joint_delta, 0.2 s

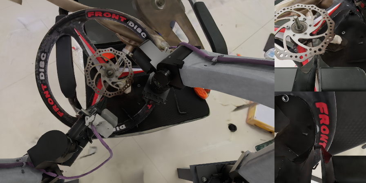R joints 39 103 67 -42 9 67, 267 -87 518, 25 0 -97, -46 -88 -12, 12. L joints -57 94 9 82 -21 29, 251 66 584, 81 -59 -5, -53 -68 -51, 2. Camera 57 3 1044, 42 -8 -90, -9 -99 5

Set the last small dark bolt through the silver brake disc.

R472464484489450332488 L500500500500500500501
